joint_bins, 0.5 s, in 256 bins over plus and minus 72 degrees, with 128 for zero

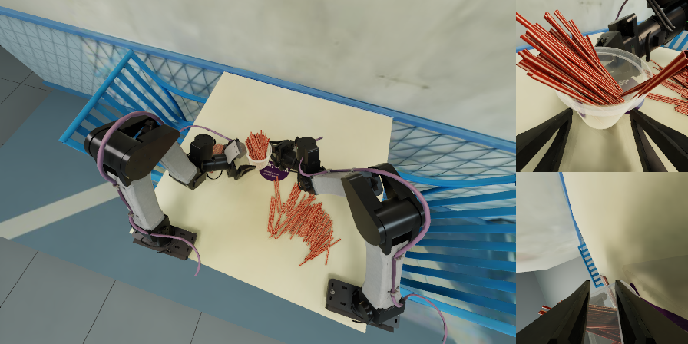R joints 37 132 65 42 -22 95, 406 74 45, 44 81 -39, -41 -21 -89, 32. L joints -11 114 23 62 39 17, 334 136 48, 54 -75 -37, -80 -60 4, 74. Camera 40 12 699, 36 11 -93, 29 -96 0

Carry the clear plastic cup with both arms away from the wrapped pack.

128 117 129 116 129 128 90 128 108 129 106 128 128 212
